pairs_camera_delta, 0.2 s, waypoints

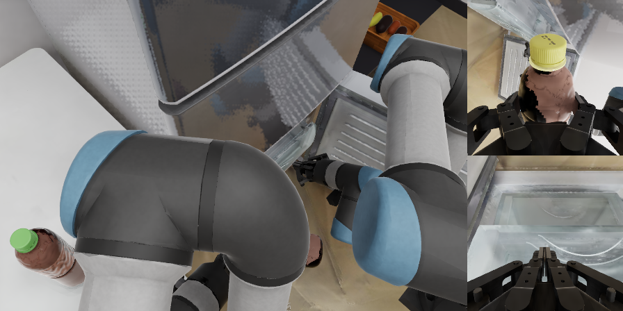R 196 32 1206, -49 -13 86, -72 62 -32, 1. L 27 172 776, 52 -41 75, 8 -85 -52, 61. Camera 757, 0 -46 -89

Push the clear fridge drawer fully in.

R: position x=-8 y=-8 z=+4 rotation rx=+0.1 ry=+0.2 rz=+0.3 grip=-1 | L: position x=+0 y=+0 z=+0 rotation rx=+0.1 ry=-0.1 rz=+0.1 grip=-40
